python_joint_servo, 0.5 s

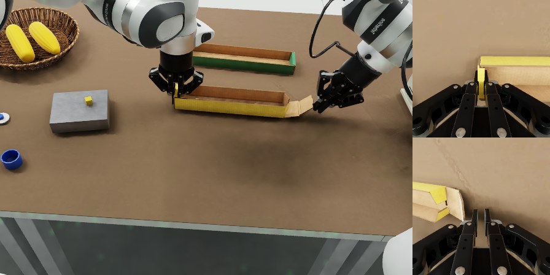R joints 13 5 -14 -137 40 134 -26, 486 -306 32, 2 46 -89, -8 -89 -46, 13. L joints -28 21 -10 -113 6 132 -34, 505 49 16, 1 1 -100, -6 -100 -1, 9. Camera -246 -17 721, 66 -1 -75, 3 -100 4
right.servo_j([0.225, 0.081, -0.249, -2.399, 0.701, 2.343, -0.454])
right.gripper.move(0.013)
left.servo_j([-0.485, 0.364, -0.173, -1.975, 0.097, 2.302, -0.594])
left.gripper.move(0.009)

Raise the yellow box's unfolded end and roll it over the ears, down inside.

right.servo_j([0.263, 0.096, -0.197, -2.398, 0.758, 2.394, -0.434])
right.gripper.move(0.022)
left.servo_j([-0.487, 0.366, -0.173, -1.981, 0.099, 2.309, -0.597])
left.gripper.move(0.000)
